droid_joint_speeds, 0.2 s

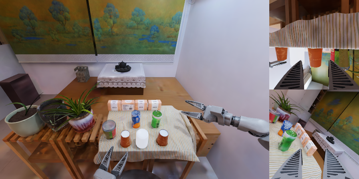R joints -40 -66 -67 -48 49 63 36, 449 -332 172, 68 71 -18, 66 -49 57, 74. L joints 67 52 88 -88 171 54 -60, 222 102 45, 93 -37 -1, 37 93 0, 81. Base. Camera -120 30 646, 86 -2 -51, -2 -100 1

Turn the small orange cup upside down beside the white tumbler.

done
